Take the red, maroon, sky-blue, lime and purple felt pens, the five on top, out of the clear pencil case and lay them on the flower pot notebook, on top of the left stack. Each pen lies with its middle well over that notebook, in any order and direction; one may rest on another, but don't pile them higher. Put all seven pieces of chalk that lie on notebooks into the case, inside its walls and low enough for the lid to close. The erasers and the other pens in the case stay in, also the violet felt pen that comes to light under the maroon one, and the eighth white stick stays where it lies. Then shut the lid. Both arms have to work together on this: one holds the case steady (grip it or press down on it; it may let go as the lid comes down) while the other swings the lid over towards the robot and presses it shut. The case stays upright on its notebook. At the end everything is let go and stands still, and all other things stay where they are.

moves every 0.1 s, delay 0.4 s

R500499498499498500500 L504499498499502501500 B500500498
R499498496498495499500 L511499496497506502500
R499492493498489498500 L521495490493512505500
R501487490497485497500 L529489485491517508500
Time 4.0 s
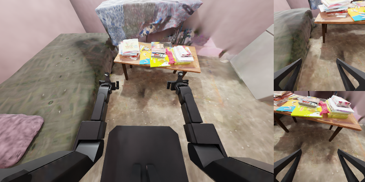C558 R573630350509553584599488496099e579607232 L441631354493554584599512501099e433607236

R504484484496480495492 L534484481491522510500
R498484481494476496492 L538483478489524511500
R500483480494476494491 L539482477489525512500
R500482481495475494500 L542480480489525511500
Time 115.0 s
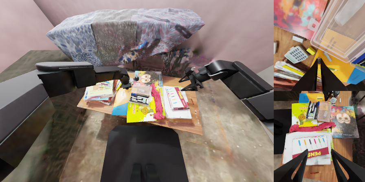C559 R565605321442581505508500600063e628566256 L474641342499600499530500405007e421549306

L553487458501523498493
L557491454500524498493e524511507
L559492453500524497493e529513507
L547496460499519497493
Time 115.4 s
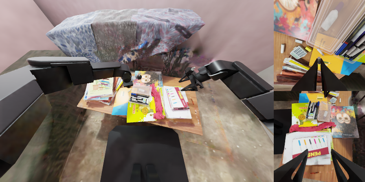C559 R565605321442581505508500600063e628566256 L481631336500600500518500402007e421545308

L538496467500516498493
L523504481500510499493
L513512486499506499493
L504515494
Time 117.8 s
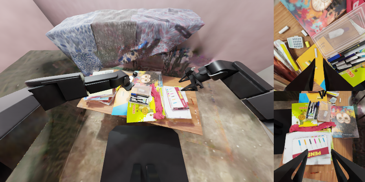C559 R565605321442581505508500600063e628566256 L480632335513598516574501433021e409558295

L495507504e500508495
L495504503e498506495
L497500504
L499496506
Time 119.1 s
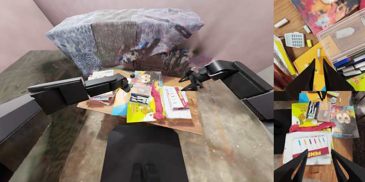C559 R565605321442581505508500600063e628566256 L478637336514598516577499436021e408562293

L499506500500498500500
L499507500
L501508499
L503507497
L504506497
L504504497
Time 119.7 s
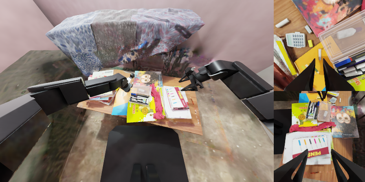C559 R565605321442581505508500600063e628566256 L477638337514598517578500437021e408562292

L504504496
L504503496
L504504496
L503503497
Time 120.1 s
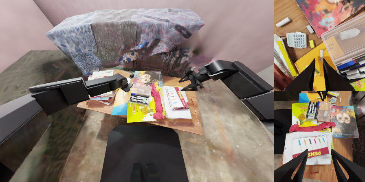C559 R565605321442581505508500600063e628566256 L476639337513598517578500438021e408563292

L501502498
hold
hold
L500503499500501500500
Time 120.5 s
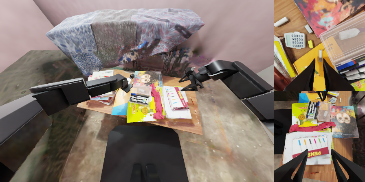C559 R565605321442581505508500600063e628566256 L477639337514598516578500437021e408563292

L500506499500502500500
L499507499
L499506500
L500504500
L500503501
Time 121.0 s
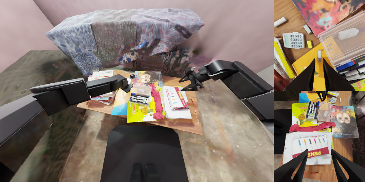C559 R565605321442581505508500600063e628566256 L478640336514598516577499437021e409563292

L500502500500501501478
L499502500500500501478
L499501500501500500491
L499501500500501500494
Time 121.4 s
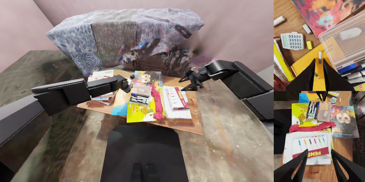C559 R565605321442581505508500600063e628566256 L478641337515598516577499437021e409564292

L499501499500501501494
L498501500500500501494
hold
hold
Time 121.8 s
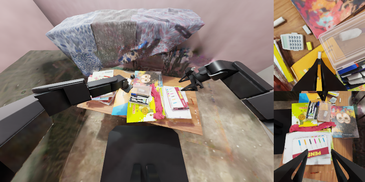C559 R565605321442581505508500600063e628566256 L478642337515597516577499436007e409564292

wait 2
L500495502
L500490504
L501477504
L502466505
L506460506503503497494
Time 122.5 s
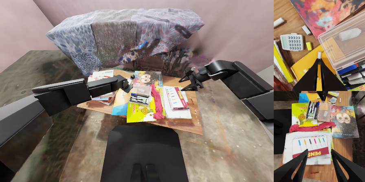C559 R565605321442581505508500600063e628566256 L478642337515597517577499436007e409564292

L507462503503504497494
L509475492502515498494
Re503494502 L517483484502526498494
Re503493502 L523488476502536499494
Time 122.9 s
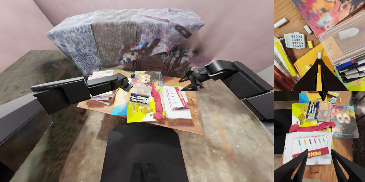C559 R565605321442581505508500600063e628565256 L478637337512598515576500435007e409562294

R503500500 L525490470502542499494e504491507
R501498501 L526490471502541499494e508493509
L529490472501539498494
L528490478502534498494
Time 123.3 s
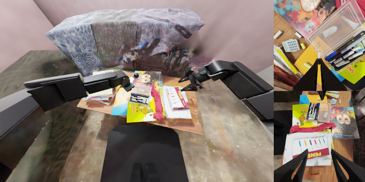C559 R565606321442581504507501600063e628565256 L485631329518598509549498413007e408557296

L526491485503528498494
L515498492502517499494
L510504496501508499494
L505506502502503499494
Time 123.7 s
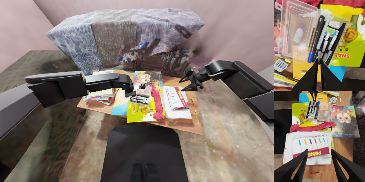C559 R565605321442581504508500600063e628564256 L492631316521598497496498400007e412555299

L502508504
Re502495502 L502503503
Re502495502 L503501500
L504497500500501499514
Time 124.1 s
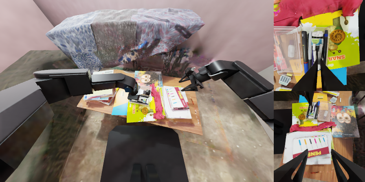C559 R565605321442581504507500600063e629564257 L497632313521598496479500402006e416554302

L504496502500501499507
R493502502499500500488 L503489504500500499505
R487503505498501500488 L502483506
R471506509495501501494 L500480505502491496506
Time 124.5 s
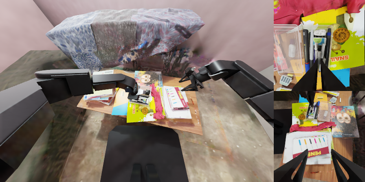C559 R566605321442582504508500600063e629562257 L496633314521598496479501402007e417555302

R455509513493502503500 L497479508505483493506
R440514518491502503500 L493482500506472488500e462520465
R438517520489504502500 L485490494507462486500e458533451
R434517522488504503500 L484493487507459484500
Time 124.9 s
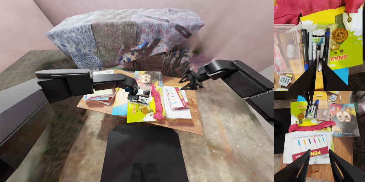C559 R563606323444583503510502599050e626564261 L496633315520598498484501401015e414556300

R435518521488504503500 L487488490508460484500
R438518522488504502500 L489484494509459483500
R440518521489504501500e449504536 L488486493509459483500
R451520519490505501500e455500530 L487488492508462485500
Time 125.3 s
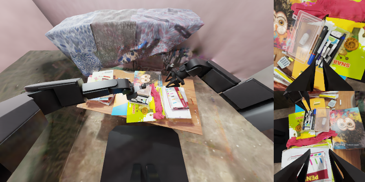C559 R538610330441581495514515598050e613570274 L490631317529593522537510408018e405565288

R461523515491504500500 L491489495507465486500e513539460
R479529510494503499500 L498489498507473488500e517534468
R489533506497502499500 L505492497505478488500
R499528503498502499500 L501497501503488493500
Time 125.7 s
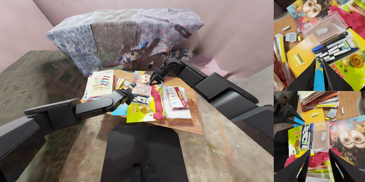C559 R515616338438578488517529594050e595574287 L481629317522583551585509448018e402579271

R502523502497502499500 L500503503502496496500
R500517499 L497506504501498498500
R498516499 L497510501
R499511499 L497505503
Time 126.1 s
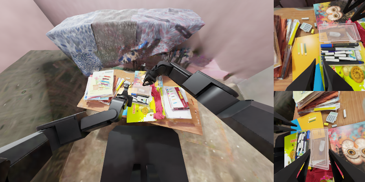C559 R509625341438577486519532593050e586574291 L480629315513577562597501477018e406589261

R499508498 L498501503
R499505499 L499497503
R498505498 L499498503
R499505498 L499498503
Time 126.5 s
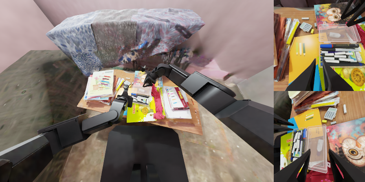C559 R509629342438577486520533592050e585575292 L480631315514576563597501477018e406590259

R498505499 L499498503
R499504499 L500498502
R499503499
hold
hold
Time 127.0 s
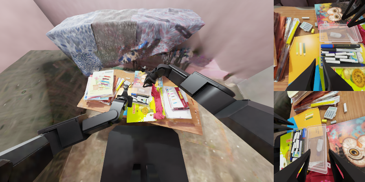C559 R509629342438577485520534592050e584575292 L480631316514576563598500478018e406590258

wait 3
R501505500 L500505499
R502509500500501500500 L501511498501502500500
R502513500 L500514500
R502514499 L497513502
R501513497 L498506504
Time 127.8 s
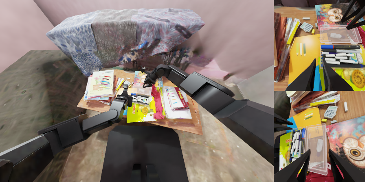C559 R509630342438577485520534592050e584575292 L480631316515576563598499478018e406590258

R501511497 L499503502
R500508497 L500501501500499501493
R500505497 L500501501500499501493
R500503497 L501500501500500500484
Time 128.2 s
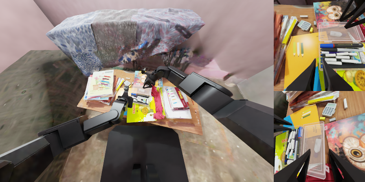C559 R509635342438577486521533592050e582575292 L480635316516576563597499477018e407591257

R500502497 L500500501500500501488
R500502497
R500502497
R500502497
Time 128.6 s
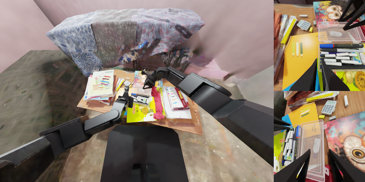C559 R509636342438577486521533592050e582575293 L481635316516576563597499477006e407592257

R500501498
hold
hold
hold
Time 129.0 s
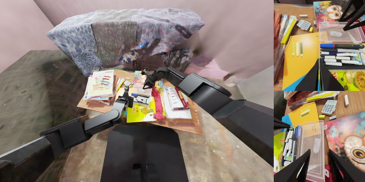C559 R509637342438577486521534592050e582575292 L481635316516576563597499477001e407592257

R500500497
R499500494
R498496492
R498492494
R501486498
R501484499
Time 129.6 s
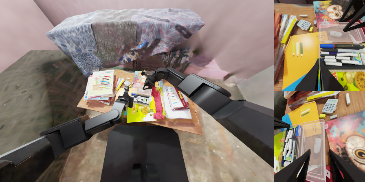C559 R509637340438577485521534592050e582576292 L481635316515576563597499478001e408592257

R500480497
R499478496
R498475492505500500500
R498474489508500500500
